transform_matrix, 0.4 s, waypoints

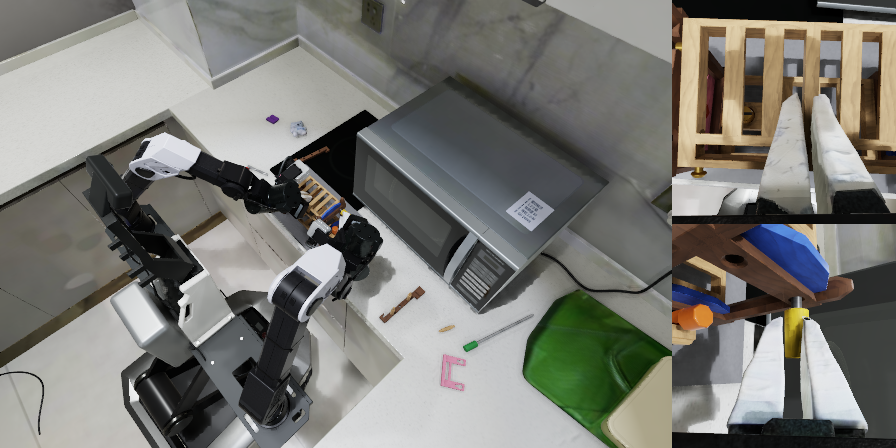R 421 -124 138, 55 78 -30, 54 -6 84, 14. L 387 -9 138, 77 1 -64, 1 -100 0, 8. Camera 37 -514 989, 35 39 -85, 74 -67 0
right matrix: -0.639 0.540 0.548 0.421 0.623 -0.056 0.781 -0.124 0.452 0.840 -0.301 0.138; gripper: 0.014
left matrix: 0.639 0.008 0.769 0.387 0.003 -1.000 0.008 -0.009 0.769 -0.003 -0.639 0.138; gripper: 0.008

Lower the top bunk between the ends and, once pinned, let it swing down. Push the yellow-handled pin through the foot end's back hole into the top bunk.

right matrix: -0.641 0.541 0.544 0.419 0.620 -0.054 0.783 -0.117 0.453 0.839 -0.301 0.138; gripper: 0.000
left matrix: 0.644 0.008 0.765 0.388 -0.002 -1.000 0.012 -0.010 0.765 -0.009 -0.644 0.136; gripper: 0.000
